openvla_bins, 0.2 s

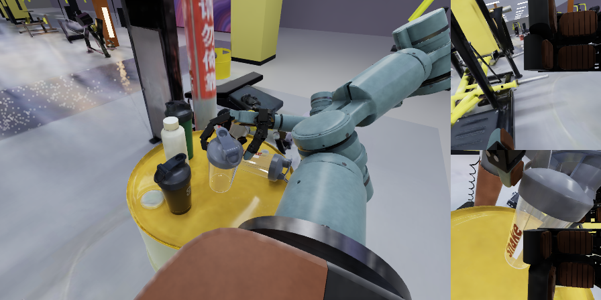R 13 6 553, -17 98 -9, 94 13 -33, 86, tips -68 -59 116, -101 -165 116, -73 -168 115, -14 -82 62, 5 -92 52. L -492 695 263, -88 30 37, 17 -52 83, 147, tips -81 47 121, -118 210 87, -92 222 82, -12 82 61, 8 92 53. Base. Head -61 38. Camera 532, 0 -80 -60

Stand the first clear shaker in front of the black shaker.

127 126 130 119 133 131 66 128 128 128 128 128 128 128 128 128 128 128 128 128 128 128 128 128 128 128 128 128 254 128 128 128 128 128 128 128 128 128 128 128 128 128 128 128 128 128 128 128 128
